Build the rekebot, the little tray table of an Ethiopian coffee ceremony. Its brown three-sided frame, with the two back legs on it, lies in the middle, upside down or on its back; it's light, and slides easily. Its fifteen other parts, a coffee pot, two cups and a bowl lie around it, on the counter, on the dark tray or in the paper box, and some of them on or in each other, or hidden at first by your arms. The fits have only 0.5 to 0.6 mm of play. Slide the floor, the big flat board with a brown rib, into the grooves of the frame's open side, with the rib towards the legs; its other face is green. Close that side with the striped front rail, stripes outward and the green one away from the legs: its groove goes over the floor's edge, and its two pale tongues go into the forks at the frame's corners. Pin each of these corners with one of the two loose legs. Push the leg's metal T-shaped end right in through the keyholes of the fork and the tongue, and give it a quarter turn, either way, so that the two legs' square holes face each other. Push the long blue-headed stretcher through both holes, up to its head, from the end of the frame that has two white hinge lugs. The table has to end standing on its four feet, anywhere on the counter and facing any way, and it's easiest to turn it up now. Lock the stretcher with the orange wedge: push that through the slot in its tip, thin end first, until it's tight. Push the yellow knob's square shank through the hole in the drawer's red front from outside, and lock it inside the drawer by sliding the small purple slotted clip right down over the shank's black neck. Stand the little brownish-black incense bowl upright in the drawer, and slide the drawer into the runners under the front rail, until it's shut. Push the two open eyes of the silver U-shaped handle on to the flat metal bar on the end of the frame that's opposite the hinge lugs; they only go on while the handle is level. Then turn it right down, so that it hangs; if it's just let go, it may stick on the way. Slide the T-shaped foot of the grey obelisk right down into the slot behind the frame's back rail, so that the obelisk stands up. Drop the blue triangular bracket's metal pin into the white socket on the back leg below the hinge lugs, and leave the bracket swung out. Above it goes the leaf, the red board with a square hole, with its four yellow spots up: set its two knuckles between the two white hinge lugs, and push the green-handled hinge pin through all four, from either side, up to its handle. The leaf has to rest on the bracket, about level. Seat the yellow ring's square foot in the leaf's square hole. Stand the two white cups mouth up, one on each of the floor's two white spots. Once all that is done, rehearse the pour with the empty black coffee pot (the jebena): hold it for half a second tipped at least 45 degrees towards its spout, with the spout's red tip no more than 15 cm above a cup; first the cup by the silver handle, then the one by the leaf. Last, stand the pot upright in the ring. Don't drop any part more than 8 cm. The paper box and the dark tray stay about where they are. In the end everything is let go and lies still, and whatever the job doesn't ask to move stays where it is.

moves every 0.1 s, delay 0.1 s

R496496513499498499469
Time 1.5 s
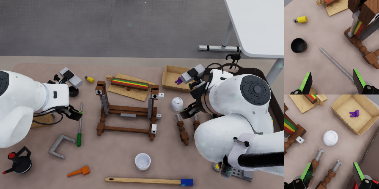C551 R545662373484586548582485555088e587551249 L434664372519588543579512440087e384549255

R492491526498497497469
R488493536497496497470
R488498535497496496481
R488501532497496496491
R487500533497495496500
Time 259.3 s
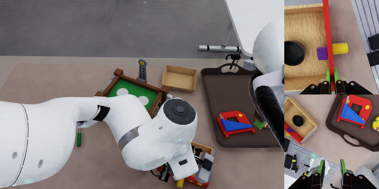C551 R584631336495599489588509547038e552563228 L519678319501600500463500407009e420560272

L500500500500500500490
Re513495496 L500500500500500500490
Re527490492
Re538486491
Re538488492
Re537490493
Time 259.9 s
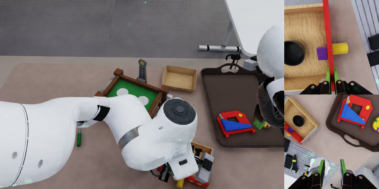C551 R584631336495599489588510547038e560560226 L519678319501600500463500407009e420560272

Re543490494
R501502501e548490496
R501502501
hold
R500502501
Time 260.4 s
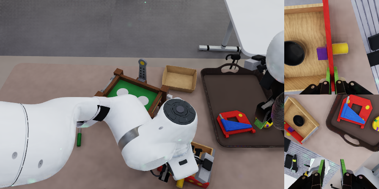C551 R584630335495599489588510547038e573557223 L519678319501600500463500407009e420560272

hold
L496489493
L492477487
L484471479
L479476478500501500490
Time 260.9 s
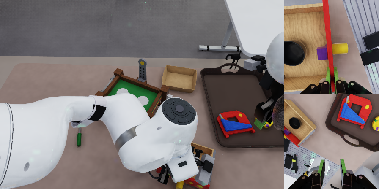C551 R585631336495599489588509547038e575557223 L517672315501600500463500407009e416557270

L479484478
R490497500502500501540 L478485480
R481494499505501501540 L475484480501501500490
R476492497506501501540 L472486480
R472499496508501502538 L470490484
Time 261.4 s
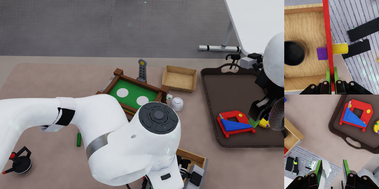C551 R580629336494600493588508547054e575558220 L505663304501600499461500408009e401551264

R467505499509501503529 L468494489501501501490
R464508498510501503520 L466495492
R477504497506501501510 L479496495
R479506498506501502500 L478498501501501499490
R473509500507501503500 L473501506
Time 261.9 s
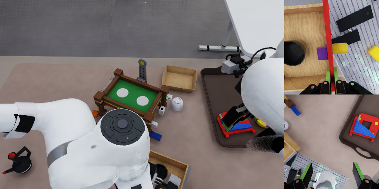C551 R565630335491599507589505546088e574564209 L491660299500600499460500408009e386549259

R464512498510501503500 L464501507501502500490
R477507496507501501500 L476498504
R479508498506501502500 L480500507
R473510501507502503500 L477503514
R464514499509502503500 L468503518500501500490
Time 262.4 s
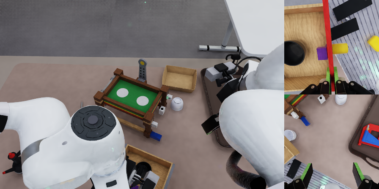C551 R549635336486597522589503545088e575568201 L477662303500600500458499409009e376549256

R478509497506501501500 L478500512
R480508499506501502500 L483501513
R474510501507501503500 L481502520502501500490
R465515498509501503500 L474502527
R479510497506501501500 L482500517501501499490
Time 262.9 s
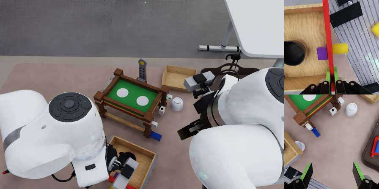C551 R536640336484593533590500544088e576571197 L466663311500600500457500410009e371550255

R480508500506501502500 L487500516
R473509501507501503500 L486501523
R465514499510501503500 L480501532501501500490
R478511498506501501500 L487499521
R480509500505501502500 L492499517
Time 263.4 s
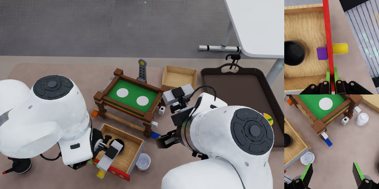C551 R522645335481587546591497542088e576572196 L458663323501600500456500410009e369550256

R477509503506501503500 L493499520
R474511502507501502500e487499504 L491500524500501501490
R481510500505502501500e487502501 L493500519
R490504501503501501500 L497499509
R492505503502500501500 L499498508
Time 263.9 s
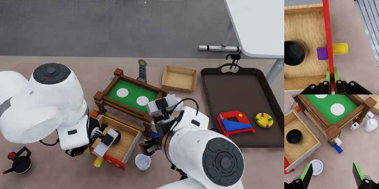C551 R511649335479582554591496540088e573572198 L455663331501600499455500411009e371550258

R492507503502500501500 L499498509
R492507504 L499499510
R494505504502501500500 L500499508
R494504503 L500499506
R494505502 L500499507
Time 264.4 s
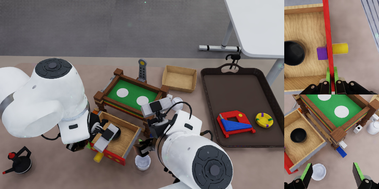C551 R507652336479580557591496540088e570570201 L454663335500600500455500411009e373549259

R495505503501500501500 L500499507
R495505504 L500499506
R497504502e492503500 L500499504
Re493506495 L500499502
hold
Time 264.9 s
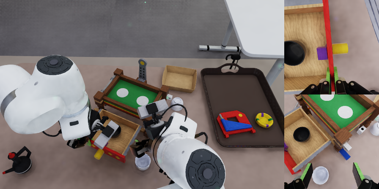C551 R505654337478579557592497540088e568569203 L454663337500600500455500411009e375549260

hold
hold
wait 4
L500501502501501499490
L501503503501502497490
L502503505
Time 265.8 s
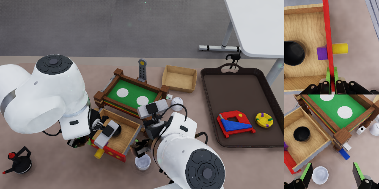C551 R505654337478579558592496540088e567570202 L455663338501600500454501411009e375549260

L502502506
L502500505
L503500504
L502499504
L502499504
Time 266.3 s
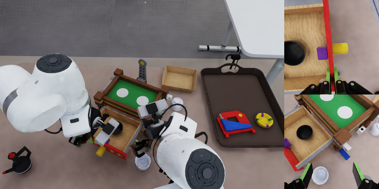C551 R505654337478579558592496540088e567570202 L456664340503600501454502411009e376549261

hold
hold
hold
hold
L501499499
L501499500499499500490
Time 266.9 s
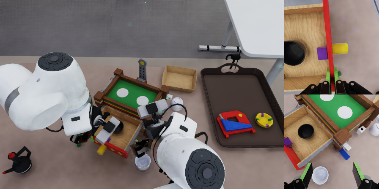C551 R505654337478579558592496540088e567570202 L456664341503600501454502411009e377549262

L502499503
L503499506
L504500506
L503500506
L503500506
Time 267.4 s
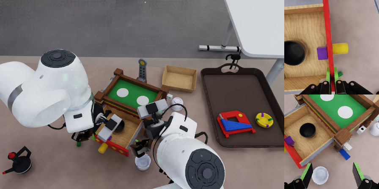C551 R505654337478579558592496540088e567570202 L457663343503600500454501411009e379549263

L503500506
L503500503
L502501501
L501500500
hold
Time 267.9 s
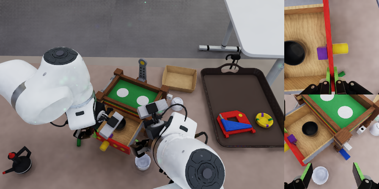C551 R505654337478579558592496540088e567570202 L458663344503600500454501411009e381549264

hold
L503501505
L505500511
L507500515
L508500514
L507500513
L507500513
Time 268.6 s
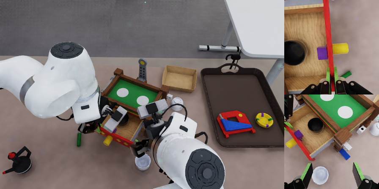C551 R505654337478579558592496540088e567570202 L461663350503600500454501411009e385550267

L504500508
L503500506
L503500506
L505500508
L504500506
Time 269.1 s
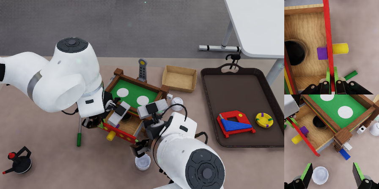C551 R505654337478579558592496540088e567570202 L463663354503600500454501411009e389550269

L503500505
L503500505
L504500507
L503500506
L502500503
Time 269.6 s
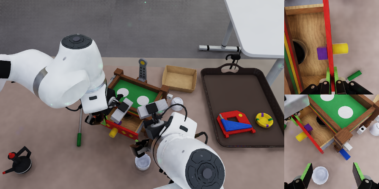C551 R505654337478579558592496540088e567570202 L465663357503600500454501411009e392551270

hold
hold
hold
L500500500500499500516
L500500500500499500516
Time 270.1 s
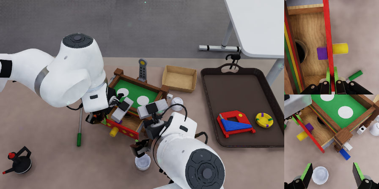C551 R505654337478579558592496540088e567570202 L465663357503600500454501411009e393551271

L500500500500500500516
L499500500500500500508
hold
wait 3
R508487501499501499500 L500495499
R515474502497501499500 L500489499
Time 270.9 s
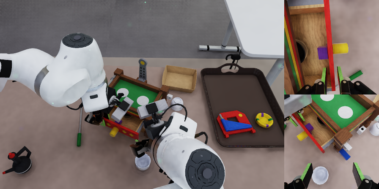C551 R506653337479579557592496540088e567571201 L465663357503600500455501411025e392551271

R511478500 L499490500
R511483499496500499500 L499491501
R519482502495501499500 L499491501
R526471503493502499500 L499487501
R514482500496500499500 L499490500
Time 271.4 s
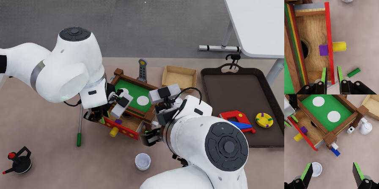C551 R515640338480584551592499538088e569575195 L465657357504600500455501411025e390550269

R514485501496501498500 L501493493500500501488
R520481503495502498500 L502492485500500501488
R527471504493502498500 L503488480501500501491
R516482502496500499500 L500492489
R516497501496501499500 L501503484
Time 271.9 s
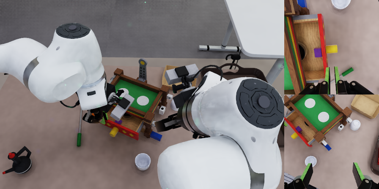C551 R523630339483588545593499537088e569576194 L466652351503600500455501411013e386550267

R521505502495502498500 L504511474500500502500
R524502503494502498500 L506511470
R511500503497500499500 L506511475
L504515478501499501500
L505520486
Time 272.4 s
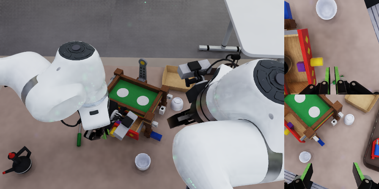C551 R531631339485591539594500535088e569574196 L468657339501600500455500411013e383549264

L505521498
L504512512
L506504515
L508497517
L507499517
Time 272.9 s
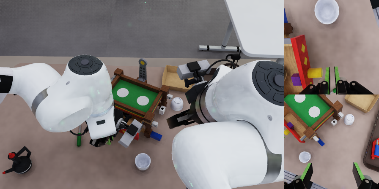C551 R531631339486591539594500535088e569574196 L471663340501600501456501410013e387550266

L507501516
L508501518
L505500512
L504500511
L504500510
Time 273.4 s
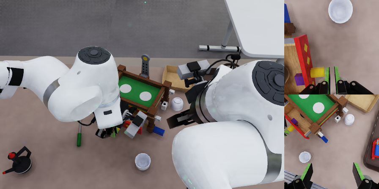C551 R531631339486591539594500535088e569574196 L474663346500600500456500410013e393551269

L505501512
L504501509
L503501508
L503501509
L504501510
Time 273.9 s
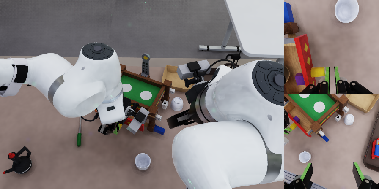C551 R531631339486591539594500535088e569574196 L475663349500600500456500410013e396551270

L504501510
L502501508
L501501505
L500501503
L500501502
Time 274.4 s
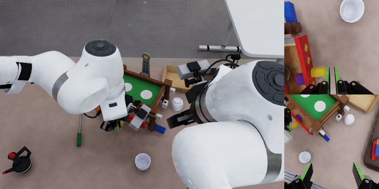C551 R531631339486591539594500535088e569574196 L476663351500600500456500410013e398552271

L500501502
L500501502
L500501502
L500501502
L500501502
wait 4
R497495511499496500460
R494490521499491499460
R492494533498488500460
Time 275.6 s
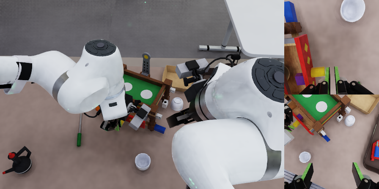C551 R530630341484591538592499539081e569572199 L476663352500600500455501410013e398552271

R492501536498486500460
R493504527499489499467
R493503525499490499477
R492505527500488499487
R493507527500489501500
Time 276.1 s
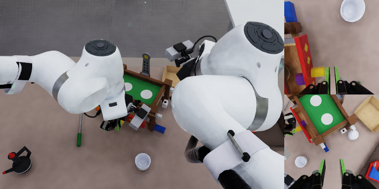C551 R526630357478592532581499559034e571559220 L476663352500600500455501410013e398552271

R494508530500489501500
R492506529500487500500
R491505526500490500500
R494507529500490501500
R492506529501487501500
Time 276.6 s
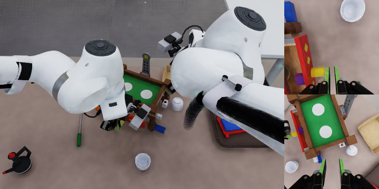C551 R523635372471592526567500574032e575553241 L476663352500600500455501410013e398552271

R492506526500489501500
R494507527500490501500
R493505521501491500500
R493504519501492501500
R495504517501493501500
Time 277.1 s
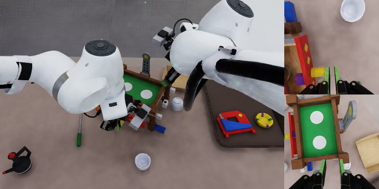C551 R519639384465591521552500586032e578553259 L476663352500600500455501410013e398552271

R498500509500497501500
R497501506500498500500
R497503504
R496505506500498501500
R497505506
